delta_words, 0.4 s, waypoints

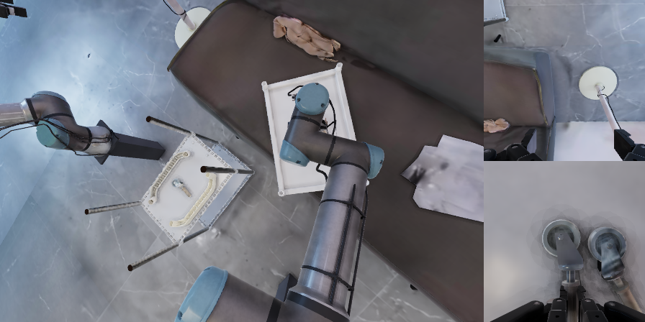R -13 819 165, -7 100 -5, 100 6 -6, 12. L -790 352 490, 31 88 36, -77 1 64, 88. Camera 875, -31 95 7, 95 31 0

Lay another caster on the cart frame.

R up 21 tipaway 0 close 12 L open 1
